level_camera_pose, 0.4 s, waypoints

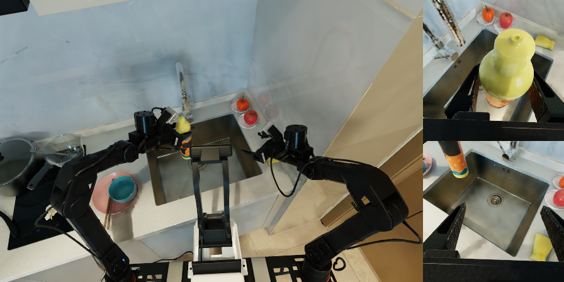R 128 717 486, -68 41 61, 68 1 74, 93. L -124 698 540, 61 44 66, 73 0 -68, 52. Camera 983, -2 82 57, 100 3 0
R532679371432541561568501574093 L469674385561544566573500432052

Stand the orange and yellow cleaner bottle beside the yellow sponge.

R519681377425539553558500582093 L484672386572540556561500421013
